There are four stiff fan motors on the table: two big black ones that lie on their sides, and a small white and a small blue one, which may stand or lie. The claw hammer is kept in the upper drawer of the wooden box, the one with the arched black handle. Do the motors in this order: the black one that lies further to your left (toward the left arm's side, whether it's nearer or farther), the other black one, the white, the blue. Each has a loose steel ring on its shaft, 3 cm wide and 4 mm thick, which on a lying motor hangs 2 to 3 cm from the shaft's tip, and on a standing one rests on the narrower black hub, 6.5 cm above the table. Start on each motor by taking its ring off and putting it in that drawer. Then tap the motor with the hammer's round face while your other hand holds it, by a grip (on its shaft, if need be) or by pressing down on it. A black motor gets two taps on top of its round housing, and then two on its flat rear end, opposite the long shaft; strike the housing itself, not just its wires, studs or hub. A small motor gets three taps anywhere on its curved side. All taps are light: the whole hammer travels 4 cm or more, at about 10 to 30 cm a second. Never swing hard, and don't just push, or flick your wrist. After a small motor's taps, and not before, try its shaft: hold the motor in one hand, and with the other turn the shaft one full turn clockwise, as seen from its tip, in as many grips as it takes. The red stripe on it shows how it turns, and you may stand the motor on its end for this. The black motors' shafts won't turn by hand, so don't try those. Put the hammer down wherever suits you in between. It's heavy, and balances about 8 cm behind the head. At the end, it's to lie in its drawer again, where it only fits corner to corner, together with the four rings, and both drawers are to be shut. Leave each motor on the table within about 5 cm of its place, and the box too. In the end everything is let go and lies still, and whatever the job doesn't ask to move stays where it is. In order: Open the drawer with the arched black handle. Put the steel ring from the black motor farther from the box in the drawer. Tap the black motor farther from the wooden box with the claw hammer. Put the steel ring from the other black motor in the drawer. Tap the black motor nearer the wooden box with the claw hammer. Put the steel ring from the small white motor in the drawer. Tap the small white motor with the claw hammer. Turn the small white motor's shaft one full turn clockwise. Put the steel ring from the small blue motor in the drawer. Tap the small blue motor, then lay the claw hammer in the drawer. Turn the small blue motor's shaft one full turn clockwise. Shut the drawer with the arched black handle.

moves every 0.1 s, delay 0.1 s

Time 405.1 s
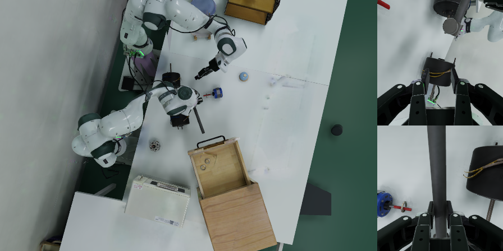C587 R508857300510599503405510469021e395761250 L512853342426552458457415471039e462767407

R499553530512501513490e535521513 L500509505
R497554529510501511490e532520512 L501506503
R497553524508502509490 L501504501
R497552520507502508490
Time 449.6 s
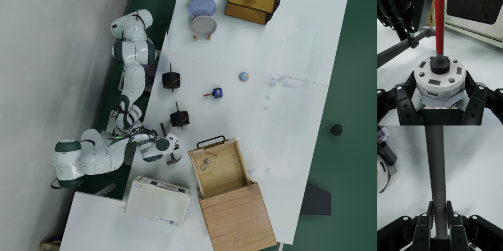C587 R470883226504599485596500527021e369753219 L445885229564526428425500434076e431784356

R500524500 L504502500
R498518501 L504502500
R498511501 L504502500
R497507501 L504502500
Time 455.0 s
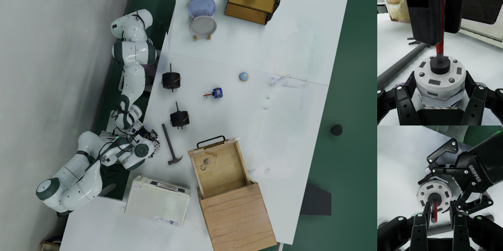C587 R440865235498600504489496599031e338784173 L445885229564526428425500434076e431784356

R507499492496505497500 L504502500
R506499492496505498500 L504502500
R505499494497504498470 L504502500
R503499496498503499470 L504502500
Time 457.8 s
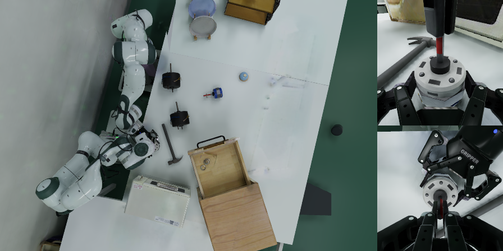C587 R441865233500600500542500591010e337781176 L445885229564526428425500434076e431784356

R500499501500575500491 L504502500
R500499501500575500491 L504502500
R501499501500575499491 L504502500
R501499501501575499491 L504502500
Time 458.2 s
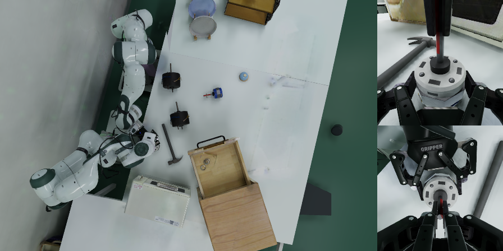C587 R441865232499600499593501537010e333774187 L445885229564526428425500434076e431784356

R501499501501576499491 L504502500
R501499501501576499491 L504502500
R501499501501576499491 L504502500
R501499501500576499491 L504502500
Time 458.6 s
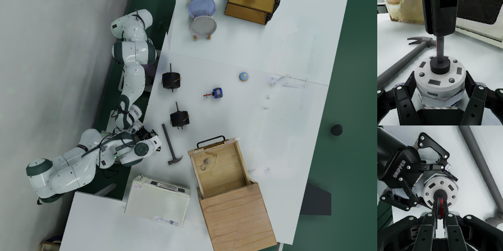C587 R441865233499600500592500461010e331768199 L445885229564526428425500434076e431784356

R502499501500576499491 L504502500
R502499501500576499491 L504502500
R502499501501576499491 L504502500
R502499501501576499491 L504502500
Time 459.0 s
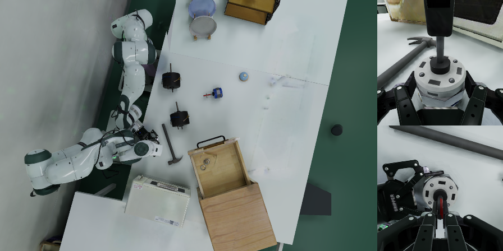C587 R441865233499600499539500408010e329765209 L445885229564526428425500434076e431784356

R502499500501576499491e495492548 L504502500
R502499500500576499491e495494549 L504502500
R502499500500576499491 L504502500
R502499500500576499491 L504502500
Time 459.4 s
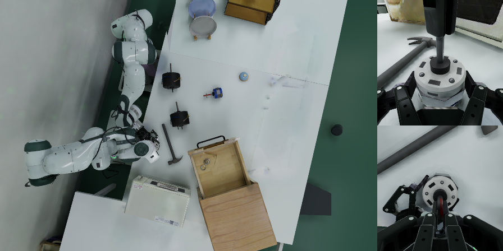C587 R441865233499600499464499407010e327763221 L445885229564526428425500434076e431784356

R502499500500576499491 L504502500
R502499500501576499491 L504502500
R502499500501576499491 L504503500
R502499500501576499491 L504503500
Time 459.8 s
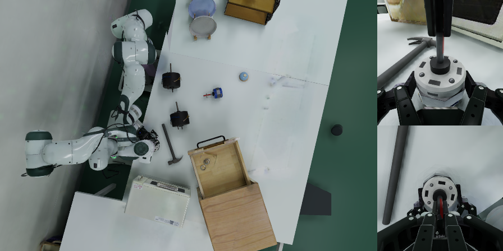C587 R441865233499600499409499458010e327763231 L445885229564526428425500434076e431784356

R502499499501576499491 L504503500
R502499499501577499491e502505547 L504503500
R502499499501577499491e503506549 L504503500
R501499499501555500491 L504503500
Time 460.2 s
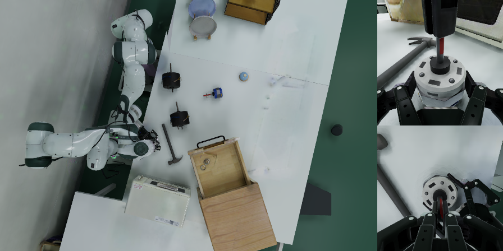C587 R441865233500600499405500533010e327763240 L445885229564526428425500434076e431784356

R501499499501532500491 L504503500
R501499499502516500514 L504503500
R501499499502509500513 L504503500
R501499499502506500513 L504503500
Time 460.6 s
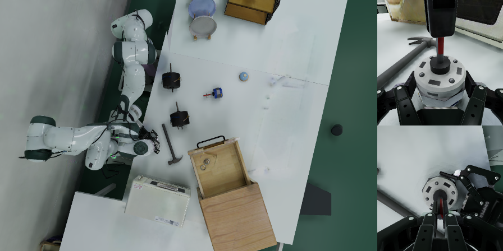C587 R442865233501600499416501554018e326764246 L445885229564526428425500434076e431784356

R499501498502505501500 L504503500
R496504494501503502500 L504502500
R495505492500502503500 L504502500
R496505494 L504502500
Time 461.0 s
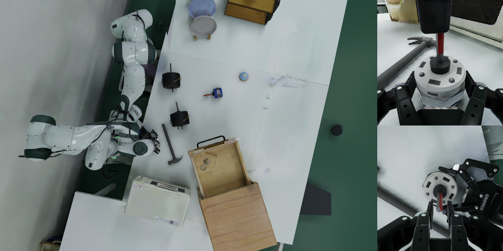C587 R442864234501600500419501558023e326765247 L445885229564526428425500434076e431784356

R498504497 L504502500
R499504499 L504502500
R500503500 L504502500
L504502500
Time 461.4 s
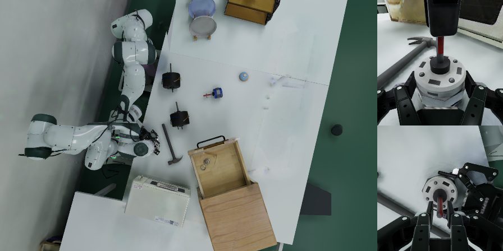C587 R441865233500600500419500559023e327764248 L445885229564526428425500434076e431784356

L504502500
L504502500
R501499500500479499500 L504502500
R502499500500460499500 L504502500
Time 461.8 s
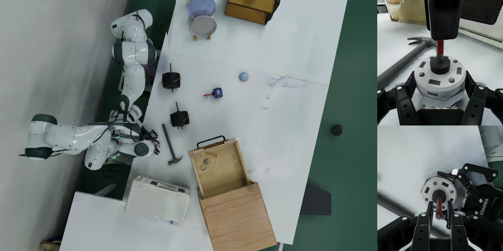C587 R441865233499600500416499554023e327764247 L445885229564526428425500434076e431784356

R501499500500445499500 L504502500
R501499499500438499500 L504502500
R502500500500435499500 L504502500
R502501500500434499500 L504502500
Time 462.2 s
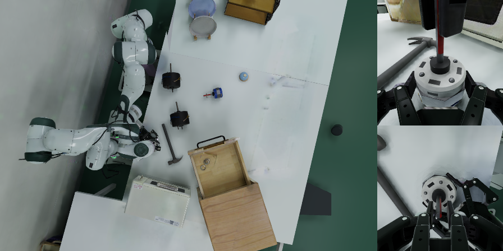C587 R441865233499600501400499499023e327763242 L445885229564526428425500434076e431784356

R503502500500433499500 L504502500
R503502500499433499500e501497470 L504502500
R503502500499453498500e501498479 L504502500
R503502500499472498500 L504502500
